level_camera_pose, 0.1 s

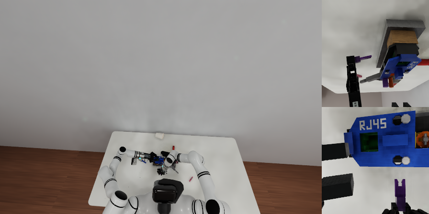R -5 1278 314, -26 96 -12, 96 25 -14, 13. L -31 1168 413, 91 40 -3, 6 -5 100, 14. Camera 1338, 0 75 66, 100 0 0
R499819329474596488596525486013 L492792353591540497506495600014

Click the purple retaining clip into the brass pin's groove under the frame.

R501821329484599494596514477000 L492792353591540496506495600013
